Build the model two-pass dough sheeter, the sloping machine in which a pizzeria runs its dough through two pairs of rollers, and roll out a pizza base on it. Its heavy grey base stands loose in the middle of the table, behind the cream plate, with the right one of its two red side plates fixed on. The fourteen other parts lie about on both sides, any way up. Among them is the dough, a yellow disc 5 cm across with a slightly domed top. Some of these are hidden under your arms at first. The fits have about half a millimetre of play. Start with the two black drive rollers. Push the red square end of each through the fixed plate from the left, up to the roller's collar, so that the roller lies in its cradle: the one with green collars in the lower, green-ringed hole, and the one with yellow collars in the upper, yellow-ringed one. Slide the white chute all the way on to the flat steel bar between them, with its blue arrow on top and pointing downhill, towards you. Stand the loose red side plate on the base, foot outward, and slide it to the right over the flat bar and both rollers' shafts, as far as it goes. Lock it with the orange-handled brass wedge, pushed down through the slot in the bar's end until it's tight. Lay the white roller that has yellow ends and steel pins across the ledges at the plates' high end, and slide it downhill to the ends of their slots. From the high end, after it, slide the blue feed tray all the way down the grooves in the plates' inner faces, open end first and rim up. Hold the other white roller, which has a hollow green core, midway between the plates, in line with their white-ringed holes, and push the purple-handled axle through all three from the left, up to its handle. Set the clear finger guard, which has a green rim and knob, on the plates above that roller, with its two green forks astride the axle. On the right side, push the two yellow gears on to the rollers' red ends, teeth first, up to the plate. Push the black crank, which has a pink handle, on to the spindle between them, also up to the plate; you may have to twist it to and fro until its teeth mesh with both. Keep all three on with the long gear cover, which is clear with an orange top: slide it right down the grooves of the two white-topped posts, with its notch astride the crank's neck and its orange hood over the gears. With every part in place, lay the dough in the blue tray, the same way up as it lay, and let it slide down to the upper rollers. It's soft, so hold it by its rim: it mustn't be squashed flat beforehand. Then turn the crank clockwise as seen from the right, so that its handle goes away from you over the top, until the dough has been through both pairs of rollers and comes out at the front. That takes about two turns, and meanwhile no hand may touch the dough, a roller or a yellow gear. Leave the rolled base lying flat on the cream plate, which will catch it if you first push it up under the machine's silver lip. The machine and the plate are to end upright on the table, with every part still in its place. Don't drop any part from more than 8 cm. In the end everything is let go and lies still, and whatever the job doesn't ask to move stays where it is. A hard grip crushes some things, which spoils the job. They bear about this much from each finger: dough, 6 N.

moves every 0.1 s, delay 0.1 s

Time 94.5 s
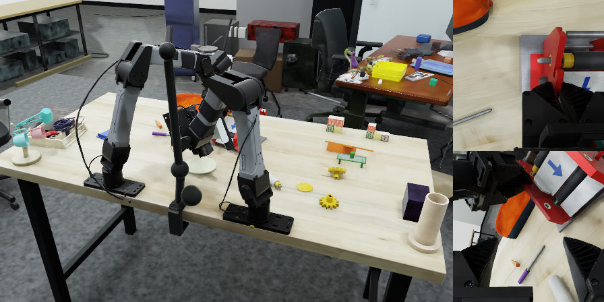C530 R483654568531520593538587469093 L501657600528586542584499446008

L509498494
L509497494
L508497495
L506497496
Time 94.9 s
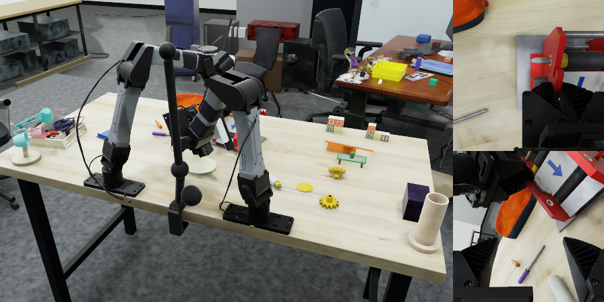C530 R483654568531520593538587469093 L503657599528586542585499447008

L505497496
L505497496
L505497496
L505497496
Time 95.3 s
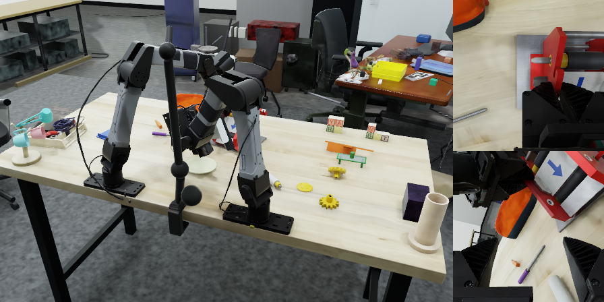C530 R483654568531520593538587469093 L503657599527586542585499447008

L505497497
L504497497
L504498497
R502495499497499496477 L504498497
R503491498495498493477 L504498497
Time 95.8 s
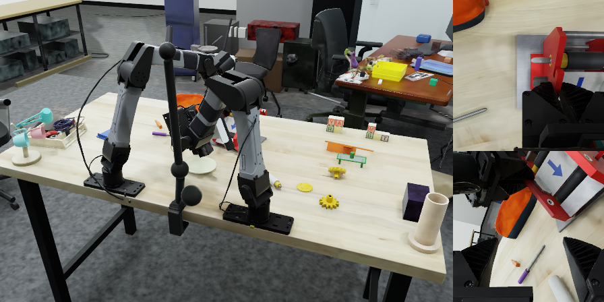C530 R483655568531521593540586467082 L503657599527586543585499448008

R505485496492497490473 L504498497
R508477496492497489484 L504498497
R511473494489496486492 L504498497500501499521
R514475491485495482500 L503498497500501499521
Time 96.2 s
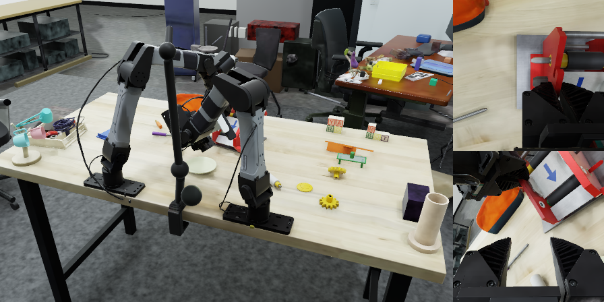C530 R486654565532530590556570457055 L503657599528586542585498447012

R517475489482494480500 L495484497501499500515
R518474488481492480500 L483472499502497501500
R520476486479490480500 L472466494502494502500
R521478484478489481500 L461466490503492502500
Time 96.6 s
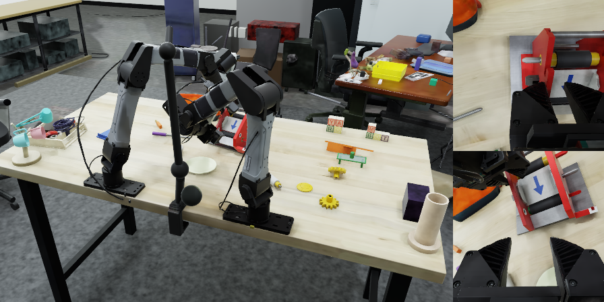C530 R493650559537544582576537446055 L505651596531586541583496445028

R522480482476487482500 L439485507506480503500
R524482480475485484500 L417511529507468505500
R527485477474483486500 L399539540506459510500
R530488473473481488500 L387553545505454513500
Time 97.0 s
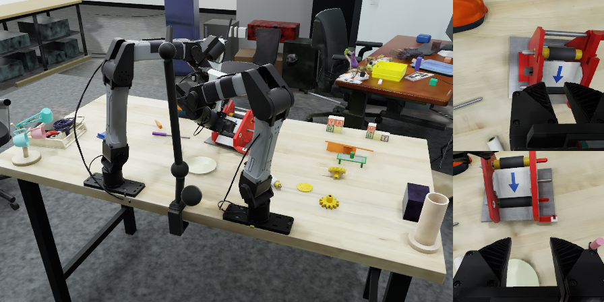C530 R503646551539560570587501450055 L495643596534580549589489457028

R535495467471478489500 L384551541506453513511
R538501463469475490500 L383544537508453512511
R539505461470471494500 L383537535509454511506
R538507461470468497500 L383535531508454512500
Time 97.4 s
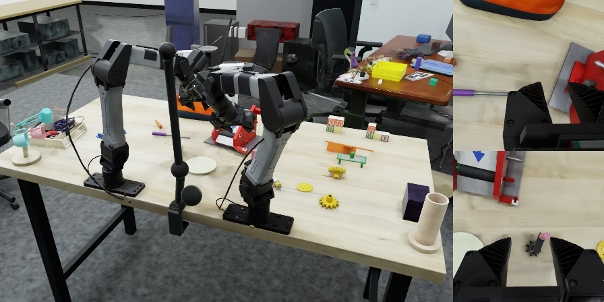C530 R519645539536577553593478470055 L472655609513577562599490492038

R536514461472463501500 L388533526507457512500
R533522461472459504500 L394532521507460512500
R524532464477455508500 L408535515505467512500
R515540467481452512500 L418540509501472513500
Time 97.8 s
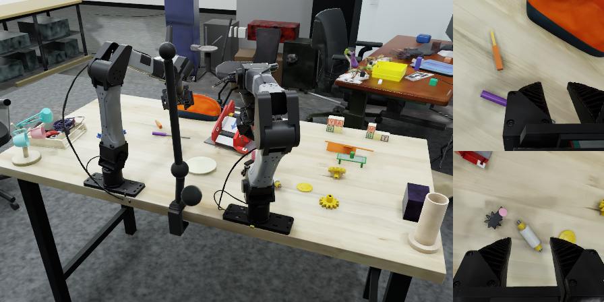C530 R538648527522590536597477498055 L452659620494570571596486522038

R505544473488452516500 L433545503497479514500
R499542480495454518500 L442549498495483514500
R492542489501460516500 L450541493494486514500
R489539496506467514500 L452533489494487514500
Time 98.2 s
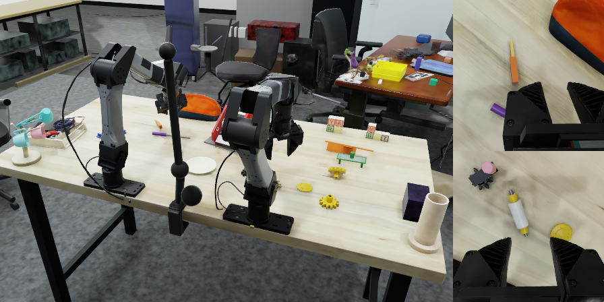C530 R545661518497596526595494532055 L446665624488569571594485530038

R486532502507477509500 L453526488494488514500
R484527503505485506500 L453525488495488514500
R486518502503491505500 L453525488495488514500
R488512500502495504500 L453525488495488514500
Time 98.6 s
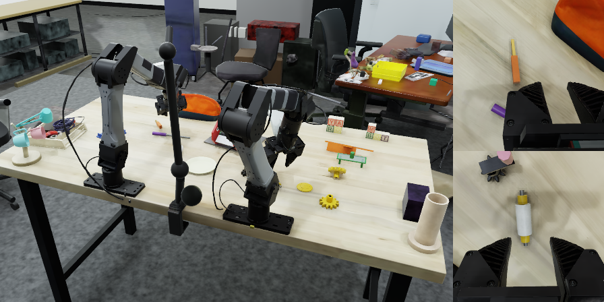C530 R544669519487595529588497547055 L444667624486569571594487531038

R490508500502497504500 L460519490496489512500
R491507499501498504500 L473510493498492510500
R492506499501499503500 L483502497500495507500
R492506499501499503500 L489499499501496504500
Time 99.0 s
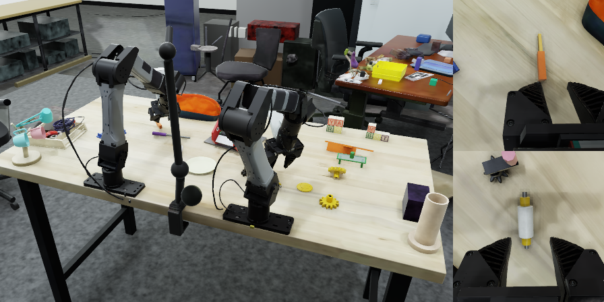C530 R543670519486594530587498549055 L436672621476571566592496538038

R493504499 L493499499500498503500
R495502500 L496500499
R498500501
hold
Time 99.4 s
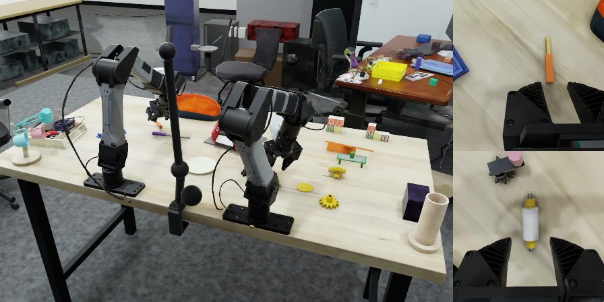C530 R541671519483594530587500549055 L434671621472570566592499540038

hold
hold
hold
hold
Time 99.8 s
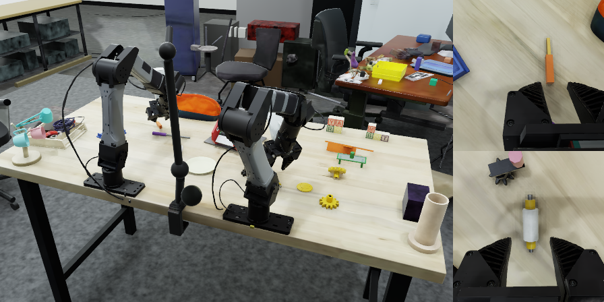C530 R541671519483594530587499549055 L434671621472570566592499540038

hold
L500510504
L498519508500500499500
L497527510
L497529510
L499523509
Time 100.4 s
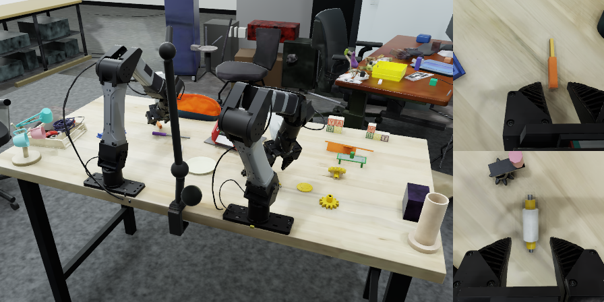C530 R541671519483594530587499549055 L432678624471569566591498542038

L500518507
L502509504
L503504502
L504501502
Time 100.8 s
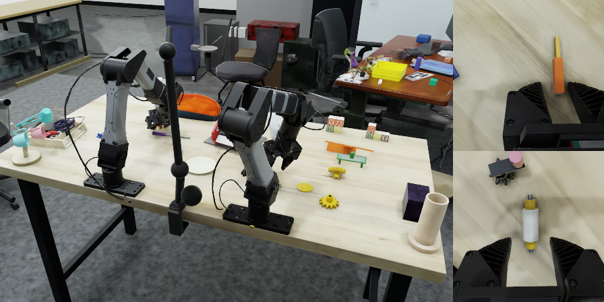C530 R541671519483594530587499549055 L431683626471570565591499542038

L504500502
L504500502
L504500502
L503500501
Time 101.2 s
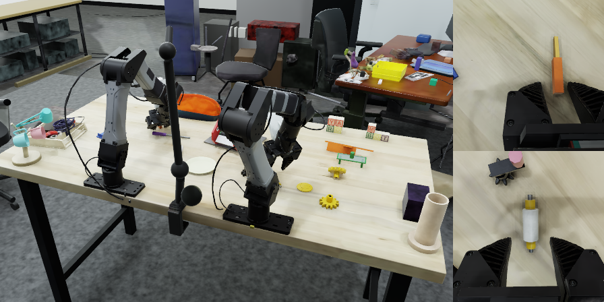C530 R541671519483594530587499549055 L432683626472570566591498541038

L502501501
hold
hold
hold
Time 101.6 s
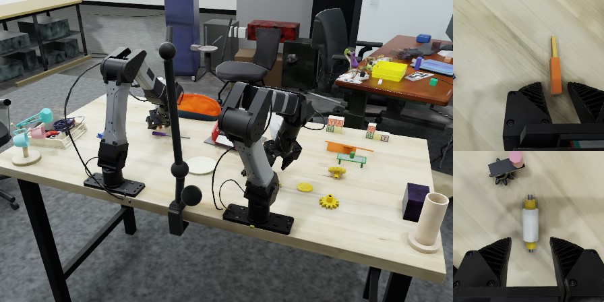C530 R541671519483594530587499549055 L432683626473570566592498540038

hold
hold
L500499500500500500461
L500499500500500500461
L500499500500500500484
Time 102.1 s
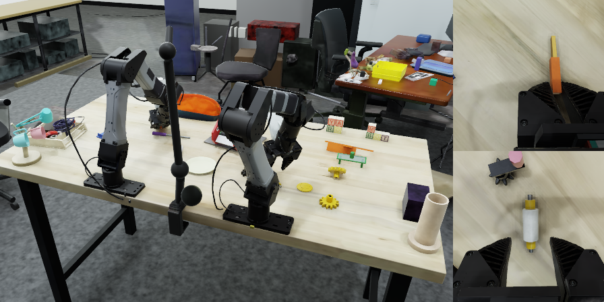C530 R541671519483594530587499549055 L432683626473570566592498540011

L500499500500500500489
L500499500500500500489
L500499500500500500489
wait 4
L502484502502500499490
L503468505503500498490
L514457500501501492490
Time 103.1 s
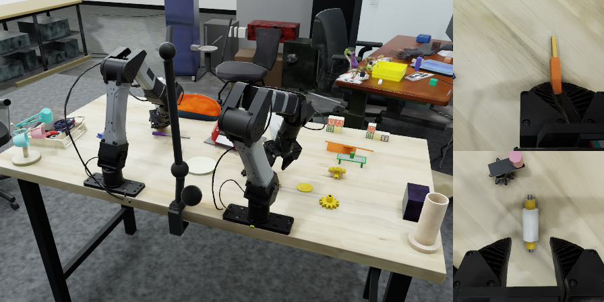C530 R541671519484594530587499549055 L432683625472572564592501540011

L526448499502503485490
L542443495500503474490
L552444489497503466490
L560448483493502460490
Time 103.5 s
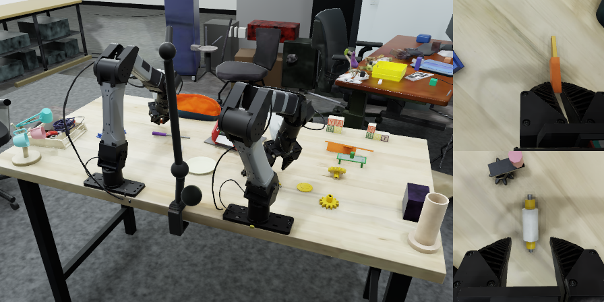C530 R541671519484594530587499549055 L437672619484581557592492539011

L565451479489501457490
L566455477485499457490
L566458477481498458490
L565458475479496459490
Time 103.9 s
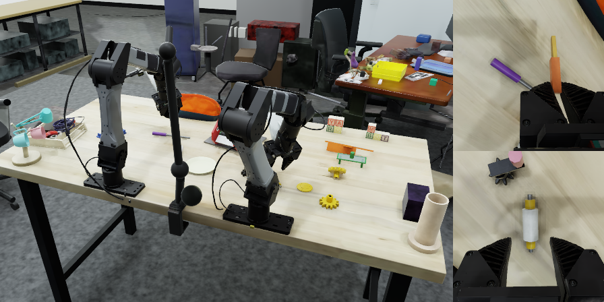C530 R541671519484594530587499549055 L453662610514591539584468544011

L565458475477496460490
L564463472473496463490
L564465470470496465490
L561464471470496467490
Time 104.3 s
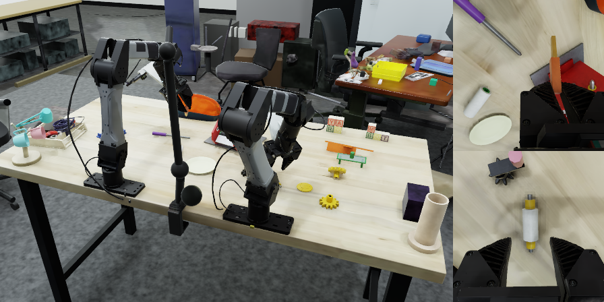C530 R541671519484594530587499549055 L469652601542589516568457559011

L559463472469496468490
L556464472470497471490
L553467473471497474490
L546480481478498480490
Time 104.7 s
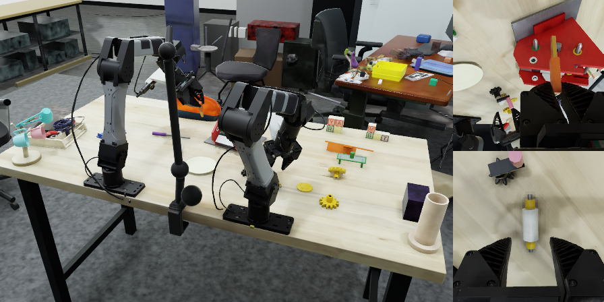C530 R541671519484594530587499549055 L483644594563577494554461575011

L540492488484499485490
L532502495490500490490
L525508497493500494490
L518509497494500496490
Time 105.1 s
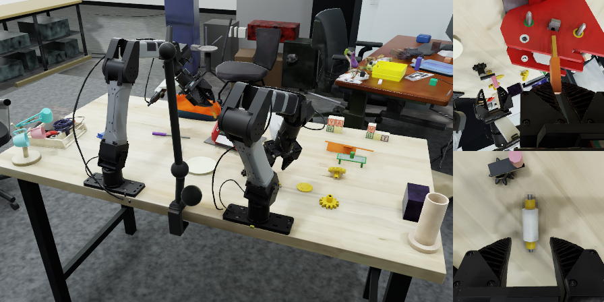C530 R541671519484594530587499549055 L492645593571569488549463579011

L514509495495500497490
L510506494495500498490
L509503493495501498490
L508501493496501498490
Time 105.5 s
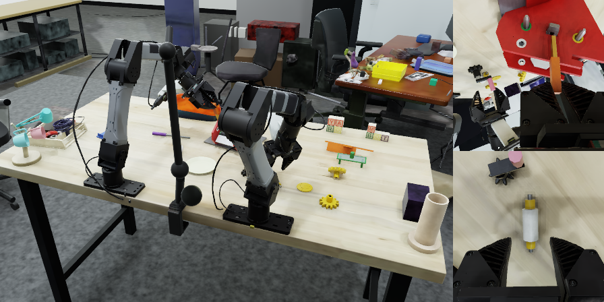C530 R541671519484594530587499549055 L493647594572569488548464580011

L508500494496501498490
L508499493497501498490
L508499493497501498490
L506499495497501498490
